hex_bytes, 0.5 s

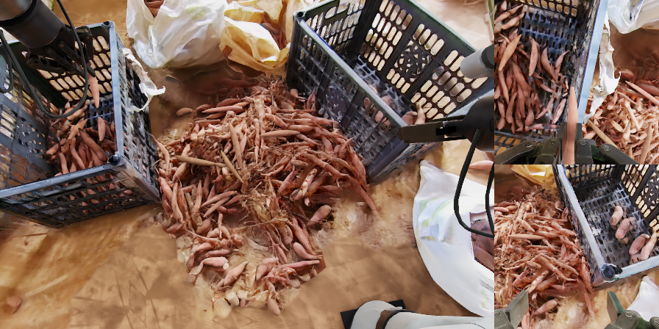R 302 411 254, -11 87 47, 98 2 18, 88. L -360 429 426, 9 99 14, 90 -14 42, 13. Camera 801, -3 91 42, 100 3 0

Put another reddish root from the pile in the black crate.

8008008008008008000009D06159558AD7737F6FEF
